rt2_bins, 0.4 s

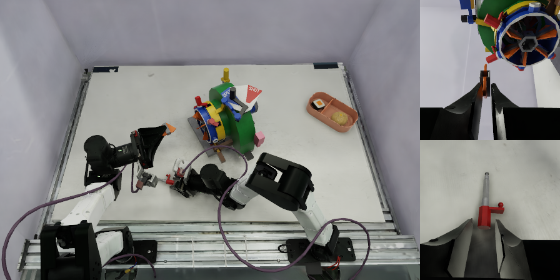R 227 162 20, 28 93 -25, 96 -27 7, 30. L 291 168 247, 32 -95 2, 2 -1 -100, 12. Camera -165 18 971, 51 2 -86, -1 -100 -2

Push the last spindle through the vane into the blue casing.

0 130 129 128 131 126 126 165 128 128 128 128 128 128 255
